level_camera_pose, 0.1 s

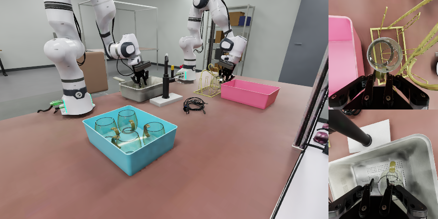R -155 337 1204, 20 97 12, -75 23 -62, 44. L 476 351 1335, -23 97 10, -62 -23 75, 30. Camera 429, 0 40 91, 100 -1 0
R461584551520597512425523438044 L619588584477597510438477575030

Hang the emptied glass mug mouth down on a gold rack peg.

R461585553519597515425524438044 L620584584477597511438477575030
